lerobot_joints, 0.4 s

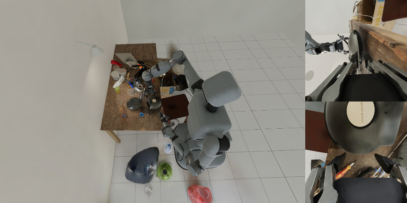R joints -133 -17 73 83 14 17 -66, 382 -448 44, -8 16 -98, 94 35 -2, 86. L joints 53 -73 31 -94 74 -16 5, 313 -270 48, 30 -94 -19, -8 17 -98, 13. Camera 398 384 1274, -2 -53 -85, -100 5 -1
{"right_j1.pos": -133.2, "right_j2.pos": -17.4, "right_j3.pos": 73.2, "right_j4.pos": 83.4, "right_j5.pos": 13.7, "right_j6.pos": 17.1, "right_j7.pos": -65.6, "right_grip.pos": 86, "left_j1.pos": 52.8, "left_j2.pos": -72.9, "left_j3.pos": 30.6, "left_j4.pos": -94.1, "left_j5.pos": 74.3, "left_j6.pos": -15.9, "left_j7.pos": 5.0, "left_grip.pos": 13}

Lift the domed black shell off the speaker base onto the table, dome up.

{"right_j1.pos": -133.4, "right_j2.pos": -17.5, "right_j3.pos": 73.2, "right_j4.pos": 83.5, "right_j5.pos": 13.7, "right_j6.pos": 17.0, "right_j7.pos": -65.4, "right_grip.pos": 85, "left_j1.pos": 51.7, "left_j2.pos": -72.8, "left_j3.pos": 32.0, "left_j4.pos": -93.8, "left_j5.pos": 73.6, "left_j6.pos": -14.7, "left_j7.pos": 4.5, "left_grip.pos": 12}
